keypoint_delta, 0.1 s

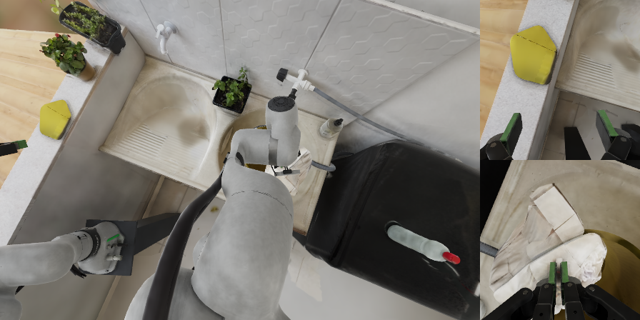R 159 772 113, 19 93 -32, -98 15 -13, 9. L -690 534 145, 1 88 48, 100 1 -5, 91. Camera 929, -2 99 17, 100 2 0

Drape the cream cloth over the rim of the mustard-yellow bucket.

R500500501490501498508498501
